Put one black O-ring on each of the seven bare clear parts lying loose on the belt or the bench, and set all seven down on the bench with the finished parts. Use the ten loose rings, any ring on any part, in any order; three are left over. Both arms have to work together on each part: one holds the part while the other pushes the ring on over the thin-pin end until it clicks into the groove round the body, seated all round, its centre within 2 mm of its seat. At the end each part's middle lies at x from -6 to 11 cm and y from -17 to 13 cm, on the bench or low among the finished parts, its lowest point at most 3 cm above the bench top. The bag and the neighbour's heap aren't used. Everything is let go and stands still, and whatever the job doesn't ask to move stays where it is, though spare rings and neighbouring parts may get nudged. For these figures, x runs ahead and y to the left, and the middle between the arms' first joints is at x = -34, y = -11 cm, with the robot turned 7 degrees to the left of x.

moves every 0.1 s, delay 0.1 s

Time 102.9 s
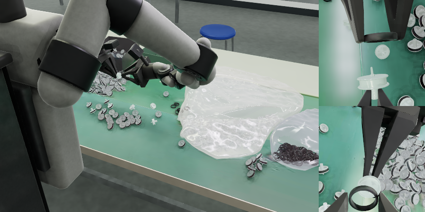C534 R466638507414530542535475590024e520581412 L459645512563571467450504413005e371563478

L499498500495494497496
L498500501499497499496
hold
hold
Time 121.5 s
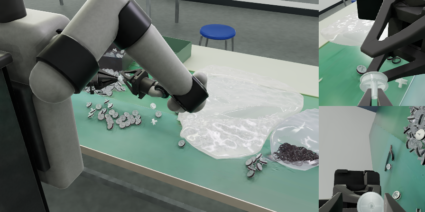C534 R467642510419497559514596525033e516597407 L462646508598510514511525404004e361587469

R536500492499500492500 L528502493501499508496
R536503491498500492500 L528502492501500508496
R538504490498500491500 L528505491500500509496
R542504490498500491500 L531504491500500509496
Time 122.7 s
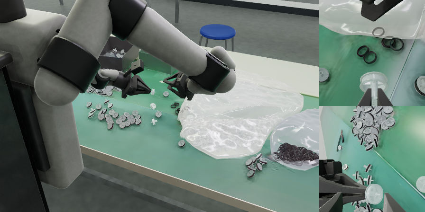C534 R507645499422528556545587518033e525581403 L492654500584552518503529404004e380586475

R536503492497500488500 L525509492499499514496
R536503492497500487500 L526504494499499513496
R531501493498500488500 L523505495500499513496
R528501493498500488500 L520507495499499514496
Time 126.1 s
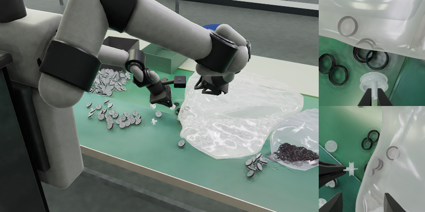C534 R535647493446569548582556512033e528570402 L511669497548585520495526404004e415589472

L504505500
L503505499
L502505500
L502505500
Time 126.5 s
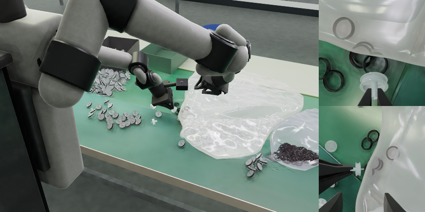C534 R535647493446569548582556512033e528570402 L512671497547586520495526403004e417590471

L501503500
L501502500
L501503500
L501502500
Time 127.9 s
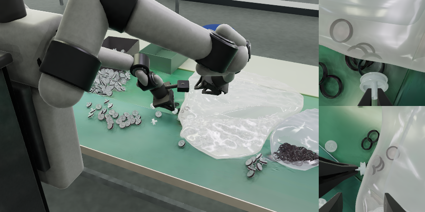C534 R535647493446569548582556512033e528570402 L513672497545587519494524403004e420589470

L488505501495501508496
L486505502495500509496
L485505502496500508496
L485505503496500508496
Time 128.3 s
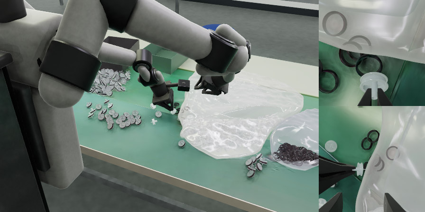C534 R535647493446569548582556512033e528570402 L511672497539591513490518402004e422586470

L485505504497500507496
L487505504498500506496
L487500503500499504496
L486494503501499503496
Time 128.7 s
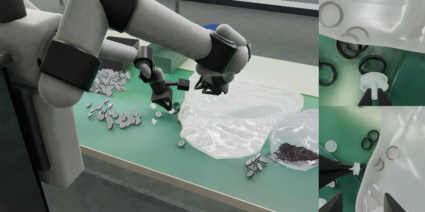C534 R535647493446569548582556512033e528570402 L509672497535593509488514402004e422584471

L485490503
L488488502
L493492502
L496497502
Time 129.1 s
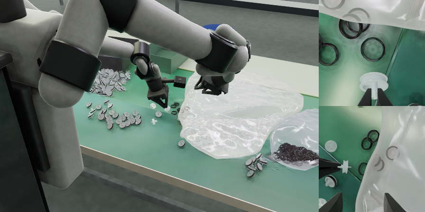C534 R535647493446569548582556512033e528570402 L506668497533594509489513402005e419583473

L496500501
L496500501
L496500501
L497500500
hold
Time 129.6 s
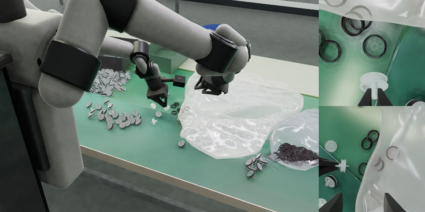C534 R535647493446569548582556512033e528570402 L505668498533594509489514402005e419583473

hold
hold
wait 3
R498502500500499497500 L500495500
R495504500501498495500 L499491500
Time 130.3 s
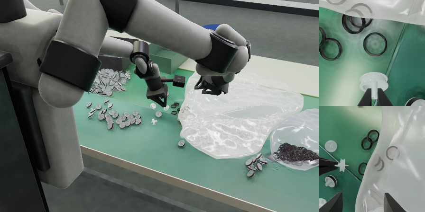C534 R535648493448571548583554511033e528570402 L504668497532594509489514402005e417582474

R488507500501497494500 L490484504498502497496
R486508500501496493500 L481480508497503493496
R483511499501496494478 L469482515497503492496
R482511499501497495478 L464486515496504492496
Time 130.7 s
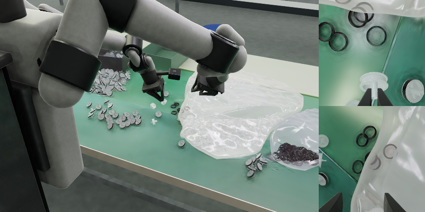C534 R531651493453576546588545516022e528570401 L499660500540591506486512402005e407578477

R484510498501498496489 L467489512495504492496
R485510498501497496500 L468488512495504491496
R485510498500497495500 L468487511495504490496
R486509499500498496500 L472490510496504492496
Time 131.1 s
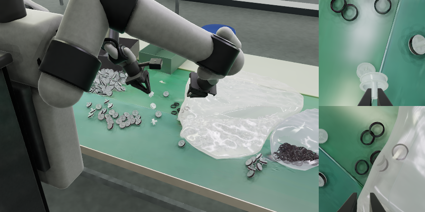C534 R525655493457579544590538519010e528571400 L487655504552586497481508402005e390574480

R485509500501497495500 L470491510496504491496
R483511500501496494500 L470488509495506488496
R485508500501497496500 L479492507496504493496
R487508501501497496500 L477496509496503493496
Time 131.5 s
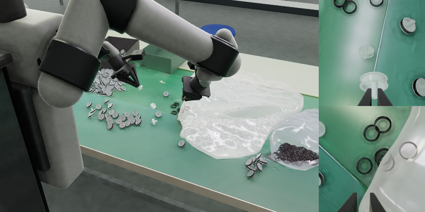C534 R521658492462582543593531522010e528572400 L476651508561578490477505403005e377570479

R485509502501496494500 L479492506495506489496
R481511502501495493500 L473492509495506487496
R480510504501494494500 L470495511495506488496
R484510505502495493500 L474496508494506488496
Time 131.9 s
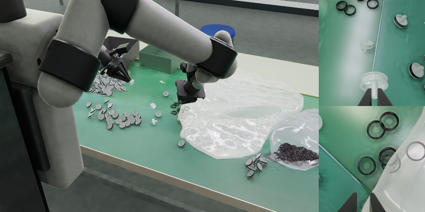C534 R518661492468585541594522526010e527573400 L470647510571567480470503405005e370570477

R486510504502495493500 L478496506494506488496
R489506503501496497500 L487499503496504493496
R490506503500497498500 L488500502496504493496
R492506504501497497500 L490496502496505491496e495515496
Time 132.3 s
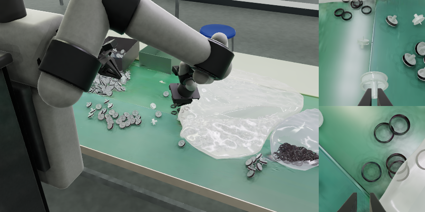C534 R515664493474587541594514531010e526574402 L463645512578556471464502407005e366573475

R492507504501497496500 L489498503496503492496
R494507502 L490501499496504493496
R495506502 L491501499496504493496
R495506501 L493499503497503494496
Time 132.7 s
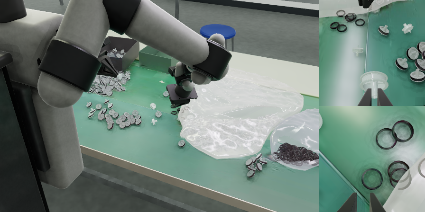C534 R514666495477588541594509533010e525576404 L458644514582544464459501409004e365578474

R495505502 L497498499497503494496
R495503502 L498499499498503495496
R495503502 L497500500498503495496
R495503502 L496499500497503494496
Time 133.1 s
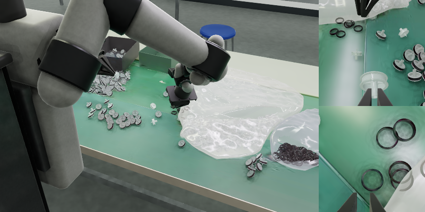C534 R513667495477589540594509533010e525576404 L457643514583539460457501410004e365581474

R495503502 L497498499497503494496
R495502502 L498501498498502497496
R495501502
R495501501
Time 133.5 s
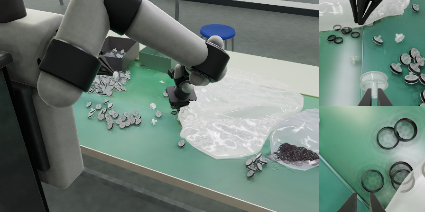C534 R513668495477589540594510533010e525577405 L456642514584533457455500411004e366583474

R495502501
R497501501
R498500501
hold
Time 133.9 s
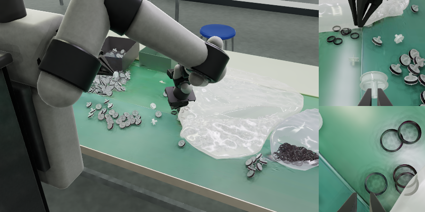C534 R512668495476588540594510533010e524577405 L456642514584533457454500411004e366584474

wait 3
R499500500499504499500
R499500501498509498500
R497502502497511499500
R493504504497510499500
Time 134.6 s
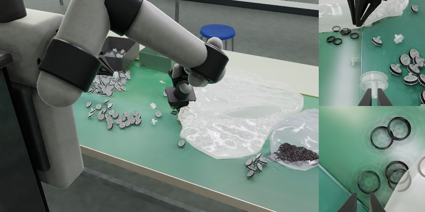C534 R513669496483589541597508524010e524579406 L456642514584533457454501411004e366584474

R493511505498506500500
R494516506
R496516503
R495510504
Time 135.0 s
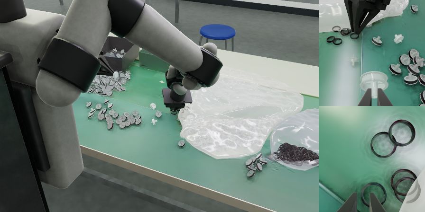C534 R512674497485591540598508518010e521582408 L456642514584533457454501411004e366584474

R496505504
R498504503
R499502501500500500490
R498501500500500500490
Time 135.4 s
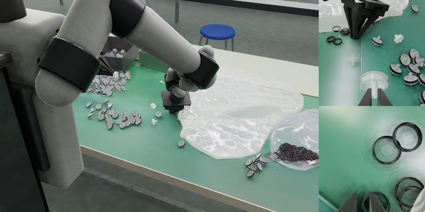C534 R511676498485590540598508519006e520584410 L456642514584533457454501411004e366584474

hold
hold
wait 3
R500495499
R500489498
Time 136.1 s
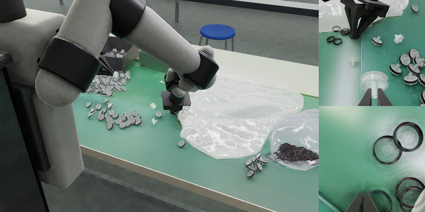C534 R510675499485590540598508519001e521584409 L456642514584533457454501411004e366584474

R502486497
R509485495
R509490496
R506496497
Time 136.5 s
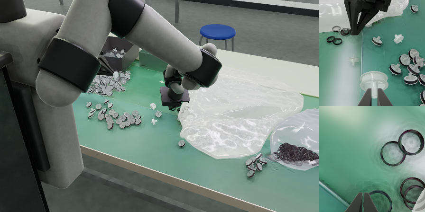C534 R510671499484590541598508519001e522582408 L456642514584533457454501411004e366584474

R505500497
R504500497
R504499498
R502499500
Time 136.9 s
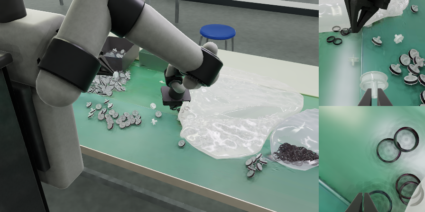C534 R511670498485590541598508519001e522582408 L456642514584533457454501411004e366584474

hold
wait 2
R500496500 L500500500500500498496
R500493499 L500501500499500496496
R499491493501495500499 L501503500497500494496
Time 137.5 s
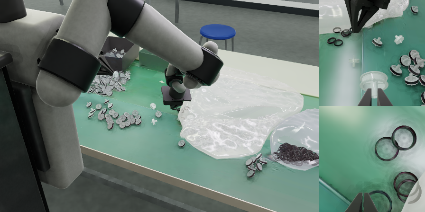C534 R511669498485590541598508519001e523580407 L456642514585530457454502411004e367585473

R497492486501491499499 L501504499496500492496
R497497482501487498499 L502503498496500492496
R497499484502485498499 L502503498496500492496
R496502485502483498499 L501502499496500492496
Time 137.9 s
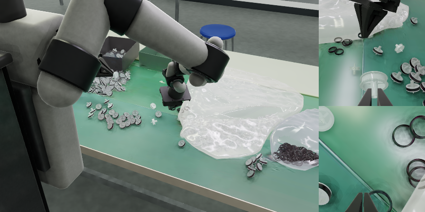C534 R509668492481590539595507532001e525577404 L456643514587520455454501411004e369590473

R496503486502483498499 L501501499496500492496
R496504489502483498499 L501501498497500495496
R496505490502483498499 L502501499499500497496
R497506494502483498499
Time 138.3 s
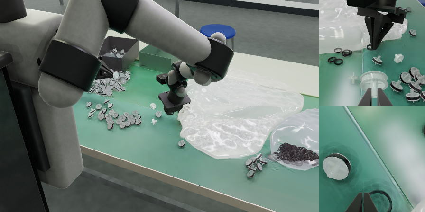C534 R506670487475590535585503553001e526574401 L456644514588511455454501411004e371595472

R499508496502484498499
R501507499502490499499
R499505500501494500499
R496503501500497500514
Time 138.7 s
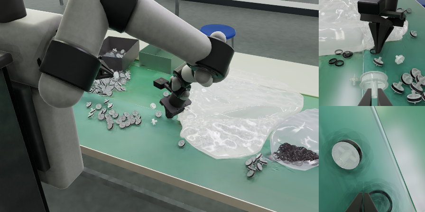C534 R507672485471590533574499567001e526573401 L456644514589510455454502411004e372595472

R496502500500498500510
R496501500500499501507
R497501500
R498501500
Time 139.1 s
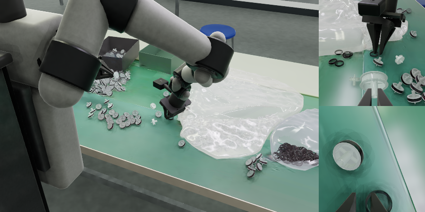C534 R506672485471590533574499568011e526573401 L456644514589510455454502411004e372595471

R498500501
R498498500
R498497500
R500493501497498496500
R501489501494497493500
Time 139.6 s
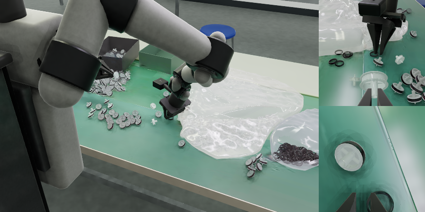C534 R507672484472591530573500568011e525572402 L456644514589510455454502411004e372595471

R501485504491495490527
R500485506490494488527
R501487506489494487516
R503489506490494488500
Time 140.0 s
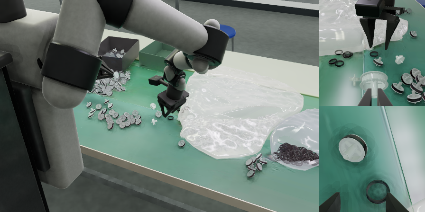C534 R507668485485598515568499573037e523568408 L456644514589510455454502411004e372595471

R502492505494496492500
R501498504494497492500
R503504500492497491500
R500503501494497493500
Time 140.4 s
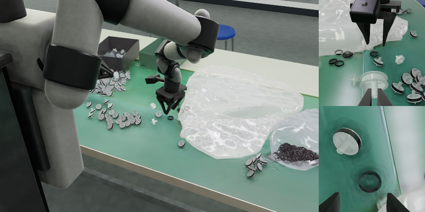C534 R509667485497600503565500576037e519566415 L456644514589510455454502411004e372595471

R498501504498498497500
R501502502
R503504499
R501504499
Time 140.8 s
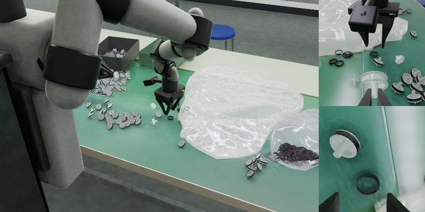C534 R509668486500600502563499577037e517566418 L456644514589510455454502411004e372595471

R500504499
R499503500
hold
hold
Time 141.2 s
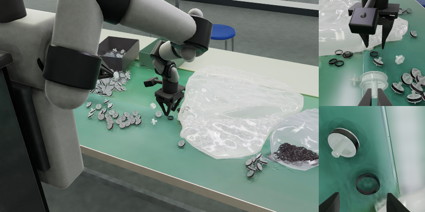C534 R509668486500600501563499577037e517567418 L456644514589510455454502411004e372595471

hold
hold
R501503501
R502505502
R501510503
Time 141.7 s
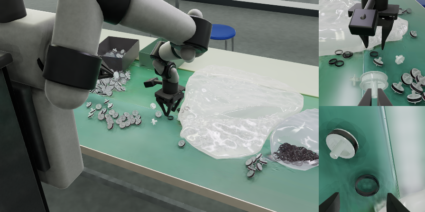C534 R509670486501600501563499577037e517568419 L456644514589510455454502411004e372595471

R500513503
R498512501
R497509501
R498505502
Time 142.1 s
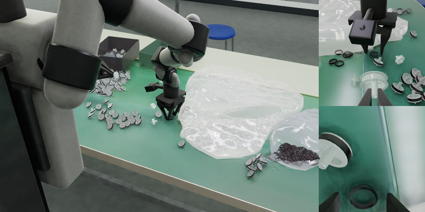C534 R510674486501600500563499577037e516570420 L456644514589510455454502411004e372595471

R499503503
R498503502500500501478
R498503502500499501478
R497501500500499501488
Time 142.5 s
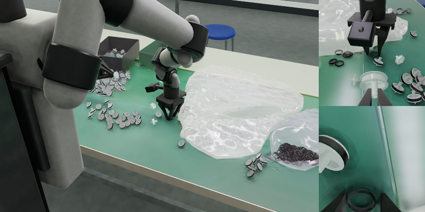C534 R510674486500600500564500577023e515571420 L456644514589510455454502411004e372595471

R497501500500499500493
R497500501501500500493
R498500501501500500493
R497496500
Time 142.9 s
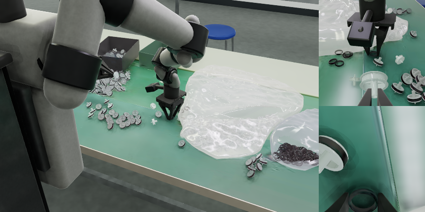C534 R510674487500600500564500577023e516571420 L456644514589510455454502411004e372595471

R498492500
R498482500503499504490
R502474500505499508490
R495466502508499513504
